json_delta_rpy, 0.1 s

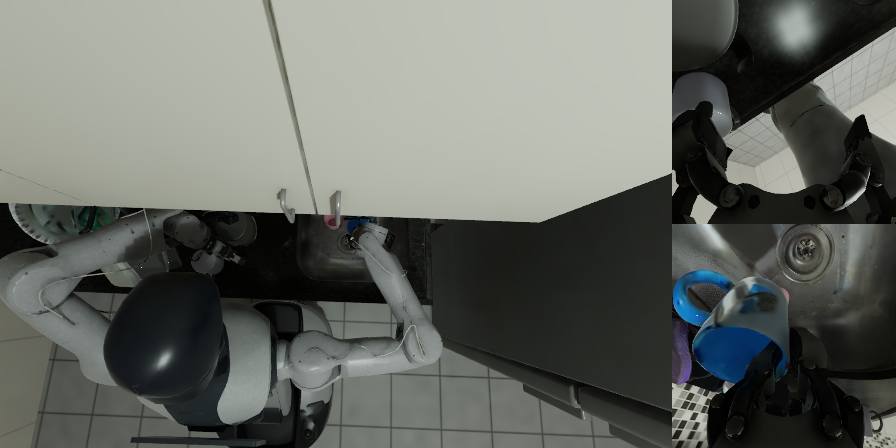R 388 -355 199, 24 16 -96, -94 29 -19, 7. L 280 52 325, -23 -32 -92, -37 -85 39, 119. Camera 158 -301 1424, 22 1 -98, 4 -100 0

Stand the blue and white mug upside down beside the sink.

{"right": {"position": {"x": -8.0, "y": 2.5, "z": 10.7}, "rotation": {"roll": 1.1, "pitch": -1.7, "yaw": 1.2}, "grip": 0.00}, "left": {"position": {"x": -0.1, "y": -7.1, "z": 2.1}, "rotation": {"roll": -1.1, "pitch": 0.8, "yaw": -0.3}}}
